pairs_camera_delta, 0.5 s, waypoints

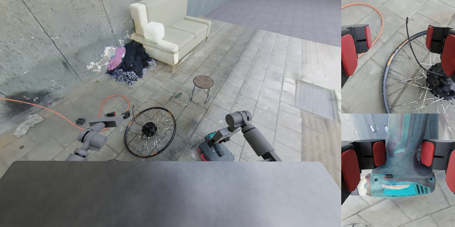R 385 254 997, -3 54 84, -93 30 -23, 47. L -426 1 999, -1 -24 97, 100 -2 1, 106. Base. Camera 1160, 1 -58 -81

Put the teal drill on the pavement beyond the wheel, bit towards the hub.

R: position x=+0 y=+0 z=+0 rotation rx=+0.0 ry=+0.0 rz=+0.0 grip=-10 | base forward=+22 left=-10 turn_left=+2.6
